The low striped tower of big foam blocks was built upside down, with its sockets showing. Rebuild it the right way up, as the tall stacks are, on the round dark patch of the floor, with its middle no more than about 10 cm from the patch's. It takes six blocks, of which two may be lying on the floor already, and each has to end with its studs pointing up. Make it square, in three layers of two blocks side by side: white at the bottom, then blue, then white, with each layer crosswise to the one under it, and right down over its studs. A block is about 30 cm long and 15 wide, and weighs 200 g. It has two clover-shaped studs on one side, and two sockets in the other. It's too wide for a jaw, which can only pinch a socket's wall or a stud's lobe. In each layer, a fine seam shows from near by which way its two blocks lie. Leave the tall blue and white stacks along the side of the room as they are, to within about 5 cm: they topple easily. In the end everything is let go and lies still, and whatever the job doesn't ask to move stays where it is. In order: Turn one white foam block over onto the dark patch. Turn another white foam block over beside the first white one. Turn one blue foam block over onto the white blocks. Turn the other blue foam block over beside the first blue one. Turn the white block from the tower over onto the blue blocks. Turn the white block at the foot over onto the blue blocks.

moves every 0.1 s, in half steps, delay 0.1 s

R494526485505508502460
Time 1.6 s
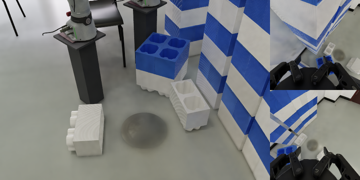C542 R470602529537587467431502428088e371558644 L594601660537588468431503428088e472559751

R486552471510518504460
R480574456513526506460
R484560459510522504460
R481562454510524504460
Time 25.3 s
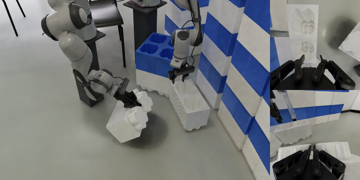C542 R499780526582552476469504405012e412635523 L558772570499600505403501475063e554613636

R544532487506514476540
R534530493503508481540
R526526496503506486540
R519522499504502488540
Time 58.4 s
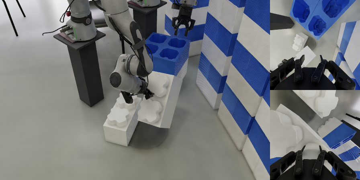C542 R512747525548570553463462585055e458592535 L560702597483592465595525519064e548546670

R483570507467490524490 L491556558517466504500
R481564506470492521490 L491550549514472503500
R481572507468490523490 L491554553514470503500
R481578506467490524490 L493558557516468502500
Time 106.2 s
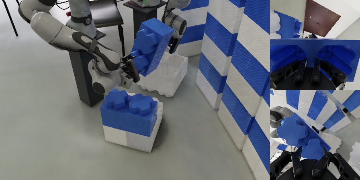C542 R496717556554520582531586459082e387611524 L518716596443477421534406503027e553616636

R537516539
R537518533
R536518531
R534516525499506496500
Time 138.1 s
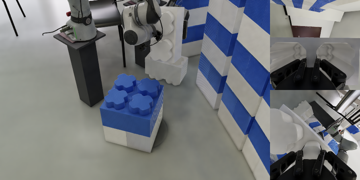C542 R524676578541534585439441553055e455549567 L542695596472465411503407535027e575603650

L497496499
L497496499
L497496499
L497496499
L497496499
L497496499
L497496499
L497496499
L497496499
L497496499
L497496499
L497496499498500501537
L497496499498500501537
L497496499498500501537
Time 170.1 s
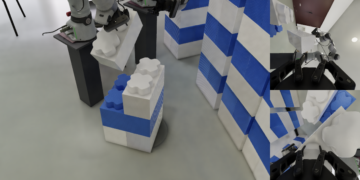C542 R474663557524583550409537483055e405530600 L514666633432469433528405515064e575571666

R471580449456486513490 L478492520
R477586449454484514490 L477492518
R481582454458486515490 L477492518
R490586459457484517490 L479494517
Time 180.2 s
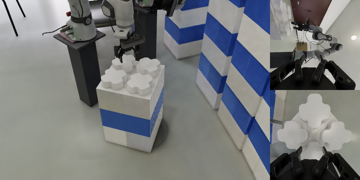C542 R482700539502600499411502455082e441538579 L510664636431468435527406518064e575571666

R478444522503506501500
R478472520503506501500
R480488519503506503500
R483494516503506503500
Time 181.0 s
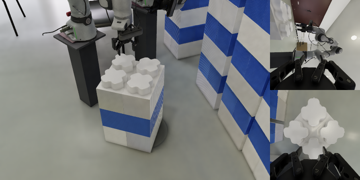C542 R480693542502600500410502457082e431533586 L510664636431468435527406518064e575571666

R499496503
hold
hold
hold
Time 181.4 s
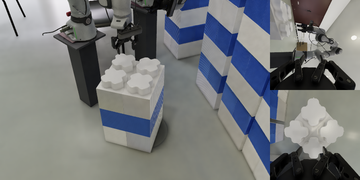C542 R479692542502600500409502458082e430533587 L510664636431468435527406518064e575571666

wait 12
R503502497
R503500497
R503500497
R503500497
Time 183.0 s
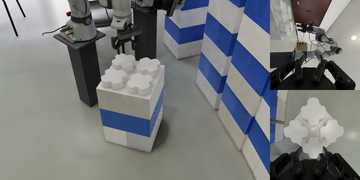C542 R479693542502600500409502458082e430533587 L510664636431468435527406518064e575571666

done
